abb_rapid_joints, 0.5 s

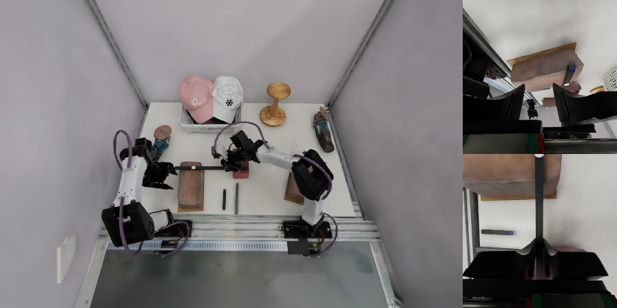R joints 44 107 73 -22 -32 -38, 268 54 78, -3 71 -71, 100 4 0, 14. L joints 12 69 55 -75 7 -69, 179 292 128, 6 -12 -99, 99 -14 8, 60. Camera -178 15 964, 51 2 -86, 1 -100 -1
T_ROB_R: MoveAbsJ [43.8,107.3,73.5,-22.3,-31.9,-38.1], vmax, fine, tool0;
T_ROB_R: g_MoveTo 13.9;
T_ROB_L: MoveAbsJ [12.4,69.1,55.5,-75.1,6.9,-69.1], vmax, fine, tool0;
T_ROB_L: g_MoveTo 60.2;

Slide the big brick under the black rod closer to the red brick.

T_ROB_R: g_MoveTo 0.0;
T_ROB_L: MoveAbsJ [20.4,73.6,56.6,-77.7,11.4,-69.6], vmax, fine, tool0;
T_ROB_L: g_MoveTo 66.4;
